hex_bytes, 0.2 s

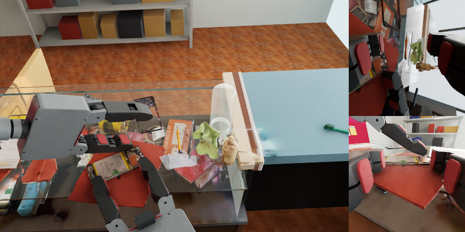R -160 668 453, -44 6 89, 90 0 44, 106. L -129 611 569, 73 51 46, 54 -84 6, 106. Camera 676, -2 71 71, 100 3 0

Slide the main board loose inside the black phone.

8008008008008008000007E18077F5800800800000
